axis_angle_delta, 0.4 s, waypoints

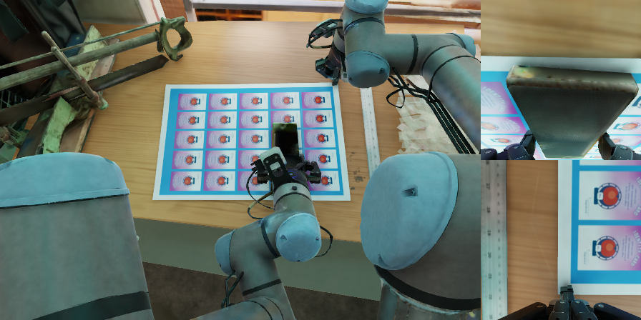R 774 -142 15, 10 1 -99, -10 100 0, 0. L 525 -25 22, 76 8 -64, -10 100 1, 71. Camera 196 6 802, 37 10 -92, 12 -99 -6

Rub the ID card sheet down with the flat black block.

right position: -0.2 0.1 -0.2; rotation: -0.22 0.98 0.01 0.3; gripper: 0.0
left position: 0.1 -4.0 -0.4; rotation: -0.58 0.52 0.63 0.4; gripper: 3.1
